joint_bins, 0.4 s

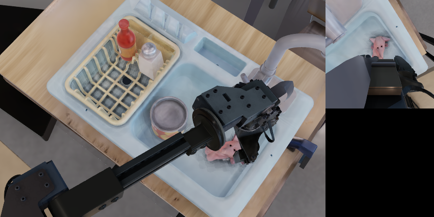R joints -17 6 5 0 79 19, 307 -96 128, 0 -1 -100, -60 -80 1, 51. Camera 99 -119 738, 27 22 -94, 63 -78 0

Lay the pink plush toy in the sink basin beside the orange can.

128 128 128 128 128 128 255
